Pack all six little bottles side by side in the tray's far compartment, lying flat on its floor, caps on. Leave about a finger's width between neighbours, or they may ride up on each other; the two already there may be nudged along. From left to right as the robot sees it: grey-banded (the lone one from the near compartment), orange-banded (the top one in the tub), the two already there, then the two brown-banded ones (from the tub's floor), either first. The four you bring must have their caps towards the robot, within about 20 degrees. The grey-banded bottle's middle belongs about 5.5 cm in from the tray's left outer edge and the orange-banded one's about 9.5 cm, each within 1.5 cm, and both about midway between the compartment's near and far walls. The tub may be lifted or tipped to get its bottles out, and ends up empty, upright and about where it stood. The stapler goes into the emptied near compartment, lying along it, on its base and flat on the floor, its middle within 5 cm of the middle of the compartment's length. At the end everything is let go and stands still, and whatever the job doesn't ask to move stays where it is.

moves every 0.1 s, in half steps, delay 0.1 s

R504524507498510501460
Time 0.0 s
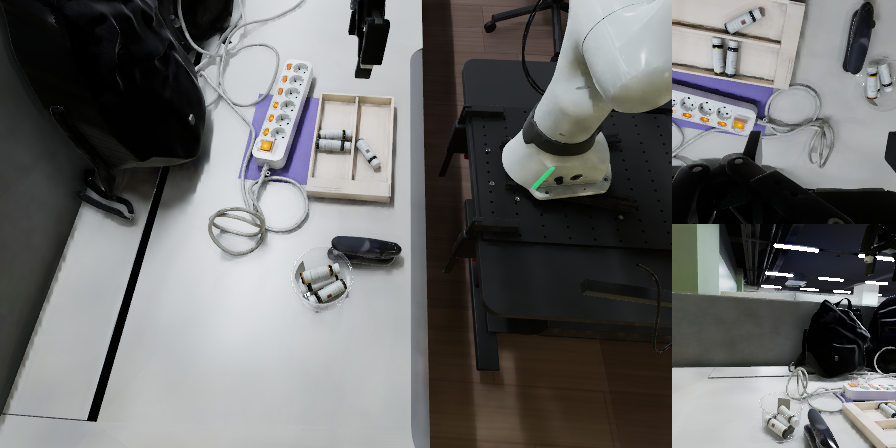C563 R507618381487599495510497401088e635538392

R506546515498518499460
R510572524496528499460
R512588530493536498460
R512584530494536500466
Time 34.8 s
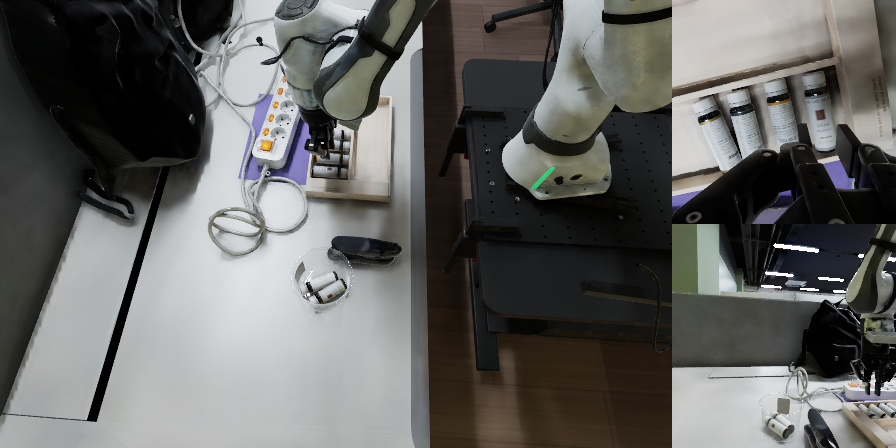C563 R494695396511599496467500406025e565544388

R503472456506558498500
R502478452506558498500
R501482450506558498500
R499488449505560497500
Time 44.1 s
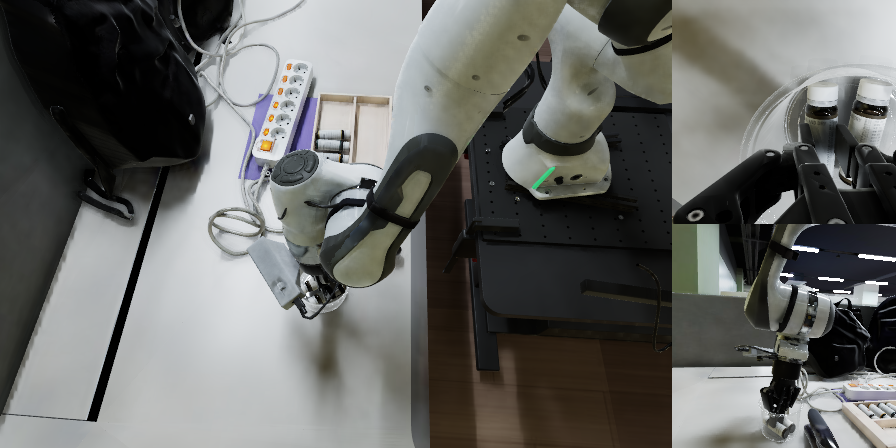C563 R495711322511598482448521583022e559557356

R504506501499500498479
R504506501
R504506501
R504506501
R504506501
R504506501
R504506501
R504506501
R504506501
R504506501
R504506501
R503490510
R501474518500502500490
R496450524499500502490
R492424531497498503490
R493394529497482505490
R500372525497466505490
R512362524497452505490
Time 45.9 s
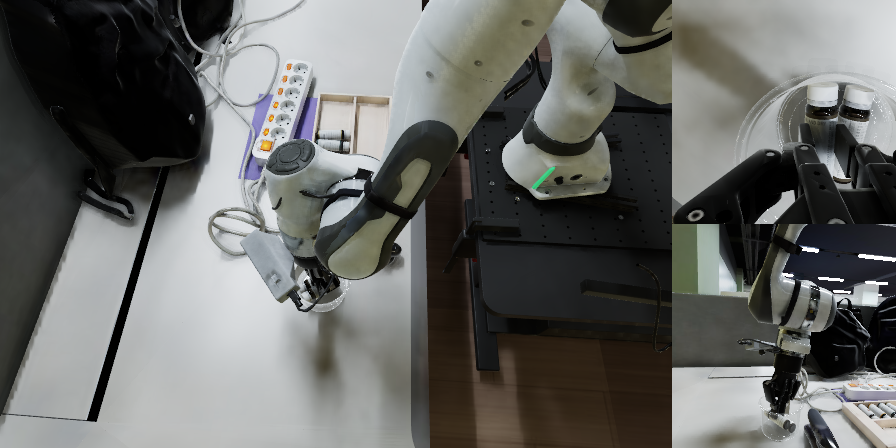C563 R491705324509598481444520580022e561555358

R519360526497446505490
R525386549499444504490
R529410571499444504490
R534442599501444504490
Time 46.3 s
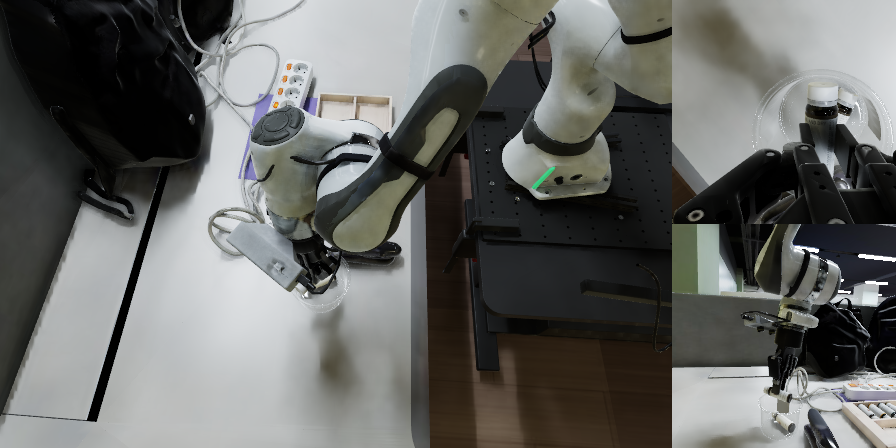C563 R489690325509598482424519563022e567548365

R536462615501444504490
R535472596502458501490
R535476596500458500490
R535476596501456502490
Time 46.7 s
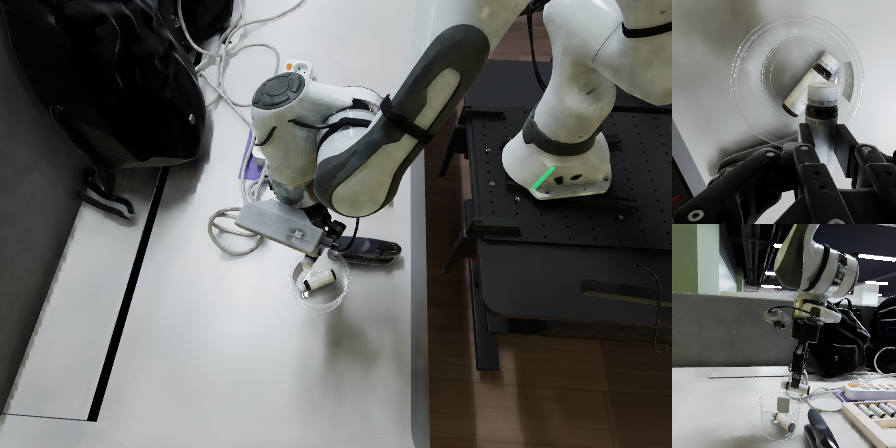C563 R490687337510598484411516542022e569545370

R533474578500464500490
R533474586500460500490
R533472593501456502490
R533472578500464500490
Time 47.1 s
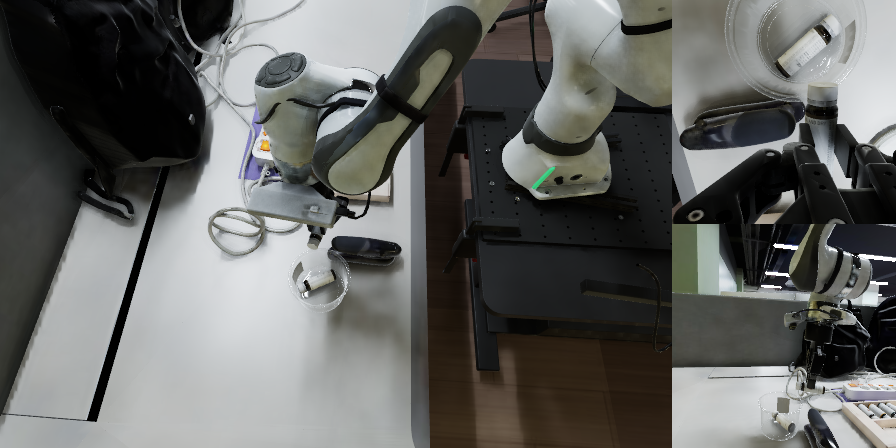C563 R491688348511598485404514524022e569543374

R533472588500460500490
R534474592498456501490
R533474578500464500490
R535474586498462499490
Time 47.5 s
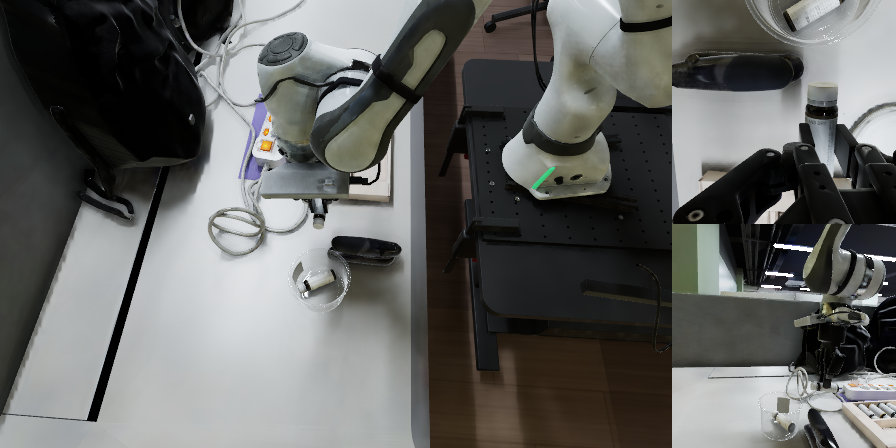C563 R491688359511599487401512504022e570543377

R536474590498456501490
R534474574498464499490
R536474582499460498490
R535474588498456499490
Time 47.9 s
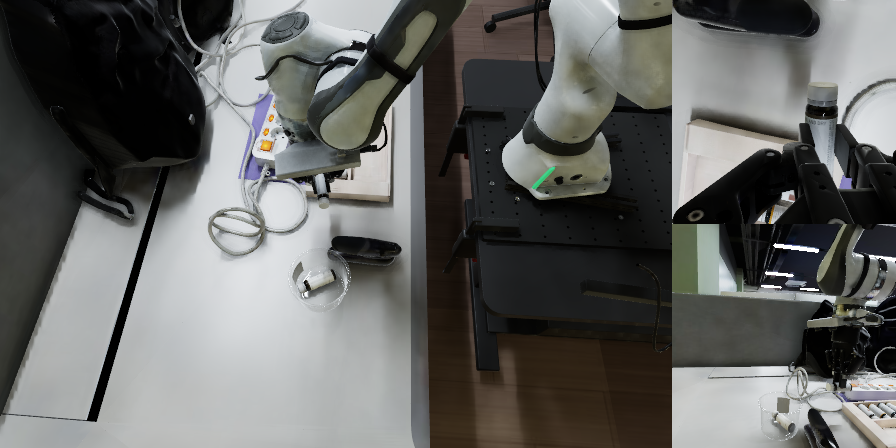C563 R492688370512599488402510485022e570542380

R534474574499464498490
R536476582498462499490
R535476588498456499490
R535476571498464499490
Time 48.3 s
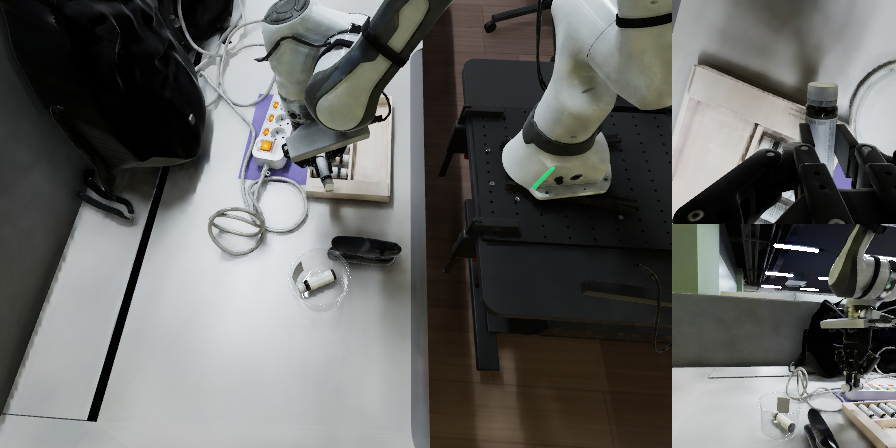C563 R493689381513599490406509466022e570542383

R535476580498462499490
R536476584498456499490
R535476569498464499490
R535476578497462497490
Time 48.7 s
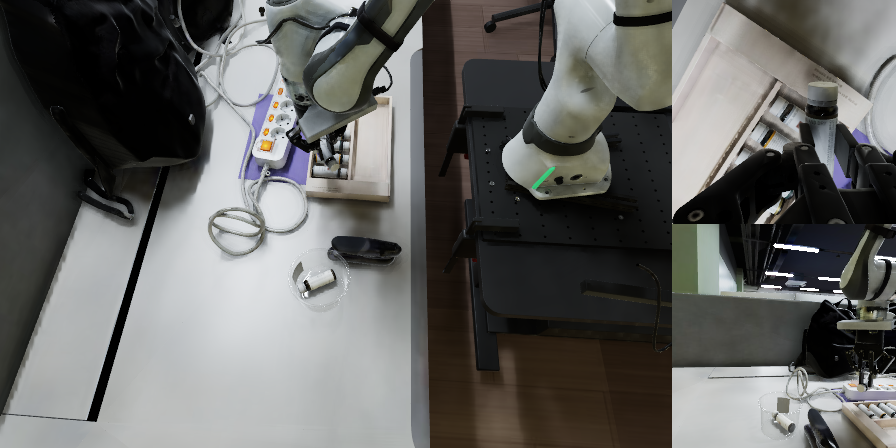C563 R494689392513599492415507449022e569542386

R534476584497456497490
R532478568499464496490
R532478576497462497490
R530480583497456497490
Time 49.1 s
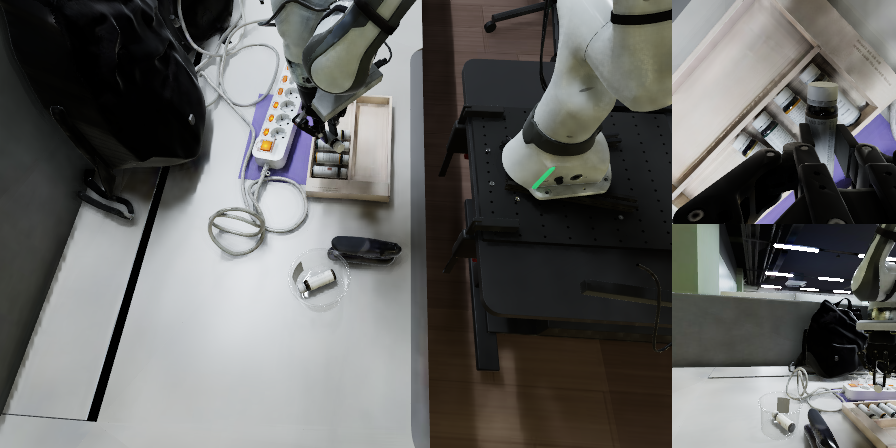C563 R495689402514599493426506433022e569542388

R528480569497464497490
R527484580499460496490
R524488585499454496490
R523498589497448497490
